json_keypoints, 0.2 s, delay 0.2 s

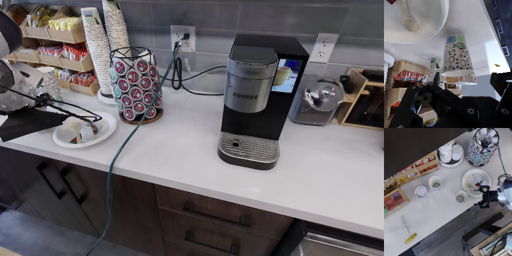R 418 110 134, 44 67 -60, -82 57 4, 88. Camera 63 -569 466, 77 23 -60, 30 -95 1
{"arm": {"points": [365.5, 29.2, 206.1, 462.2, 79.1, 132.1, 373.5, 140.8, 136.8]}}

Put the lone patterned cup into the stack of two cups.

{"arm": {"points": [366.8, 27.4, 200.4, 466.2, 78.7, 131.1, 376.4, 139.0, 131.4]}}
